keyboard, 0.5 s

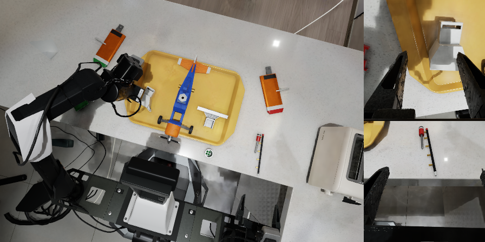R 247 695 -209, 27 36 89, 96 1 -30, 101. L -163 705 176, 14 95 28, 88 1 -47, 51. Camera 810, -1 100 9, 100 1 0

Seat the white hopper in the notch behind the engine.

L> d26 f23 s1 k2 e2 j2 x4
